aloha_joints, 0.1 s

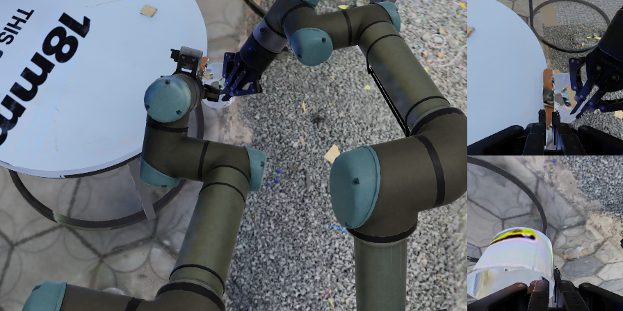R joints 92 -53 74 -93 -53 -114, 641 68 441, -27 59 -76, -93 -37 4, 7. L joints 67 -83 113 -155 -89 184, 629 137 530, 52 -21 -83, -42 -91 -4, 10. Camera 2 173 1655, 37 -7 -93, -19 -98 0
[1.171, -1.442, 1.975, -2.710, -1.554, 3.204, 0.11, 1.604, -0.921, 1.285, -1.630, -0.925, -1.993, 0.08]

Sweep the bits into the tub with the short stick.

[1.170, -1.458, 1.957, -2.675, -1.554, 3.203, 0.00, 1.604, -0.921, 1.285, -1.630, -0.925, -1.993, 0.00]
